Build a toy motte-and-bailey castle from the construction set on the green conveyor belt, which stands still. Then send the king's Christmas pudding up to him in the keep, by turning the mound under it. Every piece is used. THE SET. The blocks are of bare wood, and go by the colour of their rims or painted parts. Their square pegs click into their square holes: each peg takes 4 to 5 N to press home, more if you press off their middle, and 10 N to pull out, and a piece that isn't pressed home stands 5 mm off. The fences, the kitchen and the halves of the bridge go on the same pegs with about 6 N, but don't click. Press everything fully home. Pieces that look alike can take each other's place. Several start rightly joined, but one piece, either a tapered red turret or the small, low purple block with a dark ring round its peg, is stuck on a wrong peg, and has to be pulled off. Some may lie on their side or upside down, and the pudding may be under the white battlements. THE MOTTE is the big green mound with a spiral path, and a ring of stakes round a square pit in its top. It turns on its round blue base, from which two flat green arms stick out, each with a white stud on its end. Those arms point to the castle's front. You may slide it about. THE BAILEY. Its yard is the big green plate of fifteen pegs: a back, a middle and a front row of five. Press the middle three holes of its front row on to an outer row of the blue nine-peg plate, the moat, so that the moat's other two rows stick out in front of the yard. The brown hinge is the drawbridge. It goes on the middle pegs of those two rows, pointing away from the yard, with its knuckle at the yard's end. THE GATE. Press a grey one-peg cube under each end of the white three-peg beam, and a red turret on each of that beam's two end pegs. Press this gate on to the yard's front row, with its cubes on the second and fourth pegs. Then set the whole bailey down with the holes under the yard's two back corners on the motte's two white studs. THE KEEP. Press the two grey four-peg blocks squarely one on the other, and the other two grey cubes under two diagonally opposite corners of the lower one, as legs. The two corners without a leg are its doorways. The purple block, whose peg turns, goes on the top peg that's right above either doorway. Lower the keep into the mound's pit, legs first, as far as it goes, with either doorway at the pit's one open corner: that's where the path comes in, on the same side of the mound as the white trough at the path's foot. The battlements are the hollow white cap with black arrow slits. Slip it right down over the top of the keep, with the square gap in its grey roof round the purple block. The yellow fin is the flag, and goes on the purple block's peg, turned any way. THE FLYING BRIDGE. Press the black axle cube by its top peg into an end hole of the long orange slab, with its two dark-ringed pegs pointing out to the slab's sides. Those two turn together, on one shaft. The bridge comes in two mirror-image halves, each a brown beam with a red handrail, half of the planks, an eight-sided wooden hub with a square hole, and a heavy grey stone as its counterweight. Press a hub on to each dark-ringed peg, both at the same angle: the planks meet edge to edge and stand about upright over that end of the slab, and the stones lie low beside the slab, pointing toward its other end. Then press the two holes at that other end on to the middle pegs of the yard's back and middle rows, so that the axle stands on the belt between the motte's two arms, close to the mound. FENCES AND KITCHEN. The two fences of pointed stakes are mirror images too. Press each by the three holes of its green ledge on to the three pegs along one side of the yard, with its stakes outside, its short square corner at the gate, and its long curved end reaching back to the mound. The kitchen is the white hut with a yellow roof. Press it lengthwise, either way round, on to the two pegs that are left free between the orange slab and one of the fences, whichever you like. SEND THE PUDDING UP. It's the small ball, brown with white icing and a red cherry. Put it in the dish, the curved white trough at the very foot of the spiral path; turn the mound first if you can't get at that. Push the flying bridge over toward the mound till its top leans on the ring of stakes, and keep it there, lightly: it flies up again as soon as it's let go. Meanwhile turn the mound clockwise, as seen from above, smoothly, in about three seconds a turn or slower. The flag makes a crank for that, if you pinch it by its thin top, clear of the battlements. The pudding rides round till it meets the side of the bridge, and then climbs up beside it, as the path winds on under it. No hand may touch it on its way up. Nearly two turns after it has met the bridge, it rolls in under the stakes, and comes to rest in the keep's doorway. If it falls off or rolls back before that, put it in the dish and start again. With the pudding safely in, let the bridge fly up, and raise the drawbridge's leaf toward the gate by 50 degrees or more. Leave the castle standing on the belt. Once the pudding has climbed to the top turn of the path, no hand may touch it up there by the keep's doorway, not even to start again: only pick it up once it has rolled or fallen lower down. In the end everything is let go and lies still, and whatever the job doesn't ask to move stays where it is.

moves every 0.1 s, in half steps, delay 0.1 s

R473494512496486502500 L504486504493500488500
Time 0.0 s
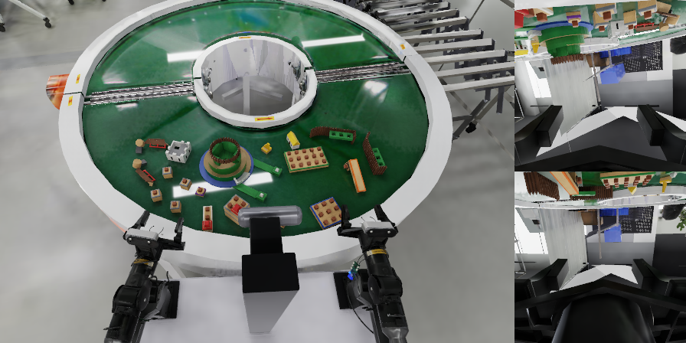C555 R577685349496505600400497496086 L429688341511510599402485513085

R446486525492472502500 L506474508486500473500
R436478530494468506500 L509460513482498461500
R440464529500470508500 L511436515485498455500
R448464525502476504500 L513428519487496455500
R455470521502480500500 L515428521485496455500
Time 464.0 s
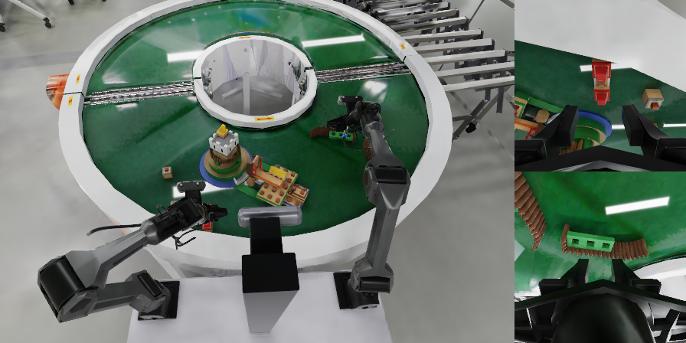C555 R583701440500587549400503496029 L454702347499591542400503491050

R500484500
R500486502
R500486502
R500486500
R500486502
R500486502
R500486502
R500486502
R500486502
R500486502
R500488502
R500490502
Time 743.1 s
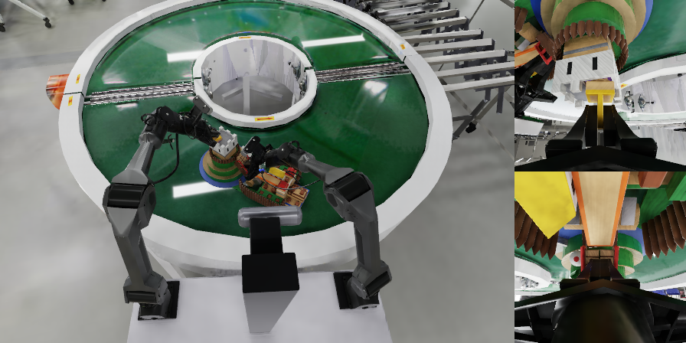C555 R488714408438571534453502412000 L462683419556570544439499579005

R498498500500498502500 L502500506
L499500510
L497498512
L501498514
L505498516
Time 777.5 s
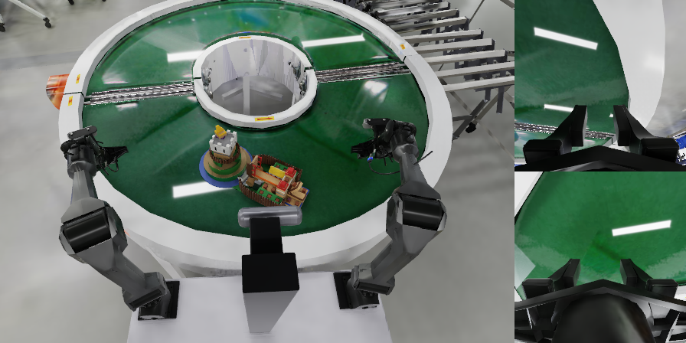C555 R598692400506593537400505502053 L373689386478587544411501455030

R580480509518530497500
R568482508516528497500
R572480506518528497500
R570480504518528497500
R570480502518528495500
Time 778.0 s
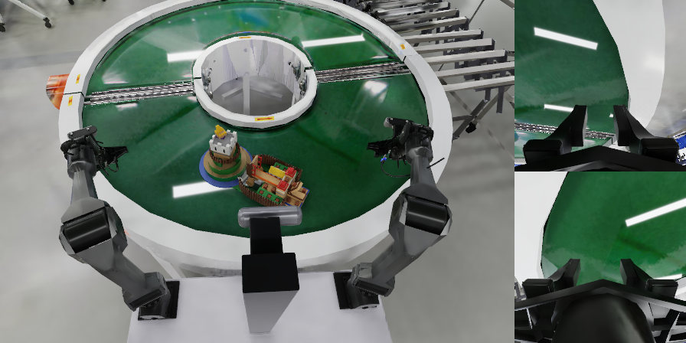C555 R611689398513590541403504522053 L373689386478587544411501455030

R550484507514518495500
R542486506514514495500
R540486508512512495500
R540484508514514495500
R536484508512512495500
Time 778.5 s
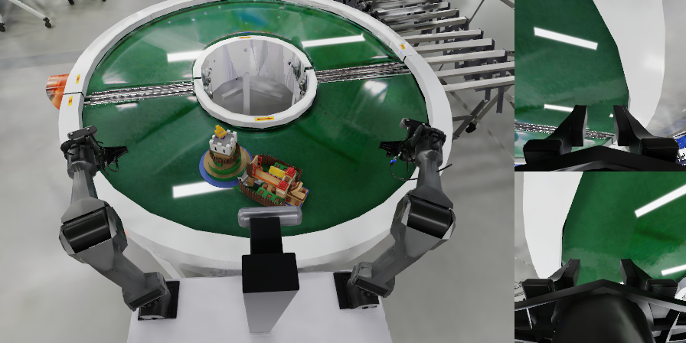C555 R620688395518589542406502535053 L373689386478587544411501455030

R533484510512510493500
R529486512512508493500
R529486512512508493500
R529486512512508493500
R527486510512508493500
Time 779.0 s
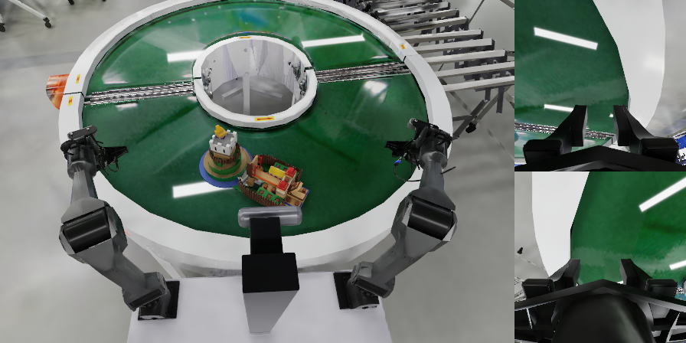C555 R624687394520588543409501541053 L373689386478587544411501455030

R523486511510504493500
R517488513510502493500
R513488517508500492500
R513488517508500492500
R511488517508500492500
R511488517508500492500
R511488517508500492500
R511488517508500492500
R511488517508500492500
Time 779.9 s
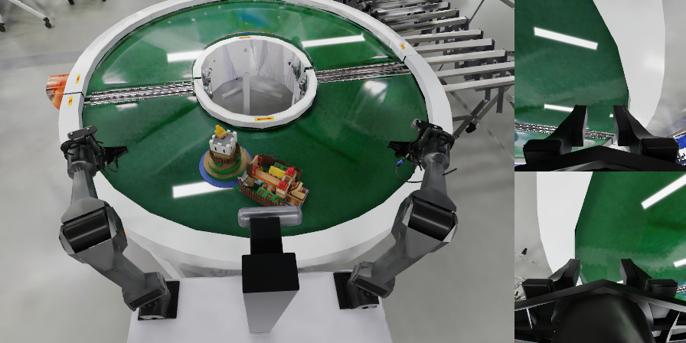C555 R626687393522587543410501544053 L373689386478587544411501455030

R509490515508500494500
R505494512506500496500
R502496508
R502498506
R500498504
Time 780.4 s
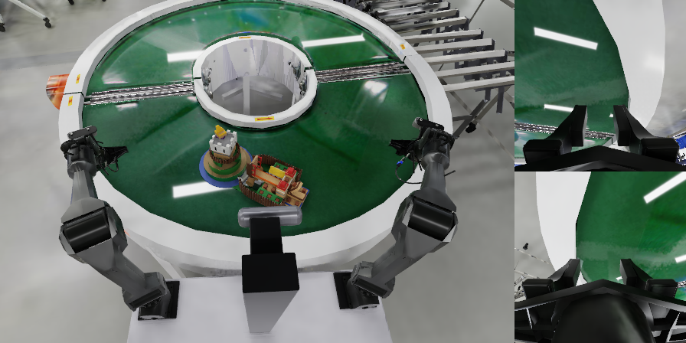C555 R627686395524586546410502544053 L373689386478587544411501455030

R500498504
R500498504
R500498504
R500498504
R502500504
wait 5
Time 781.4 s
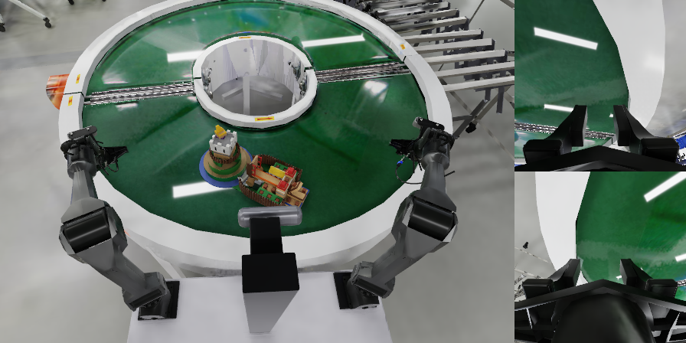C555 R627685395525585546410502544053 L373689386478587544411501455030

hold
hold
hold
hold
hold
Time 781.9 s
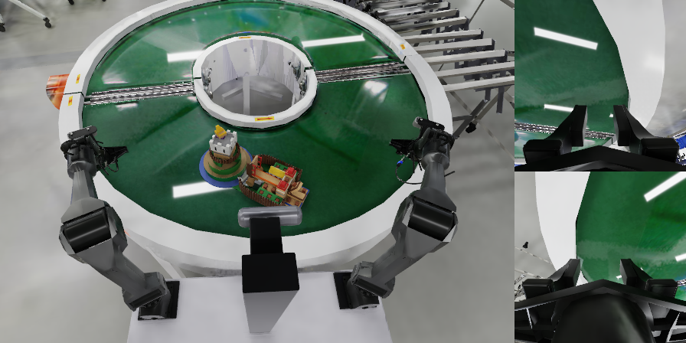C555 R627685395525585546410502544053 L373689386478587544411501455030

hold
hold
hold
hold
hold
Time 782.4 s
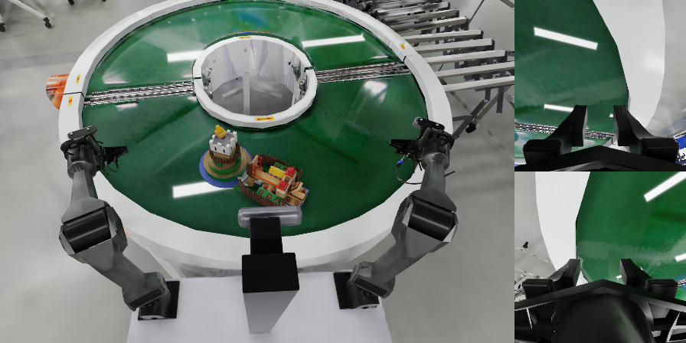C555 R627685395525585546410502544053 L373689386478587544411501455030

done
